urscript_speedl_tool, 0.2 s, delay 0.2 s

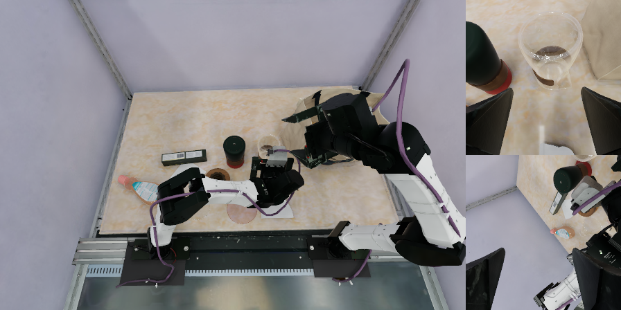R 132 540 376, -34 65 68, 26 76 -59, 87. L 97 828 454, 0 27 96, 100 6 -2, 86. Camera 942, -3 86 51, 100 4 0

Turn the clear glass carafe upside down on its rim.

speedl(in_tool([0.000, 0.000, 0.000, 0.00, 0.00, 0.00]), a=5) # right
rq_move(0) # right
speedl(in_tool([0.021, 0.003, -0.011, 0.00, 0.00, 0.00]), a=5) # left
rq_move(0) # left
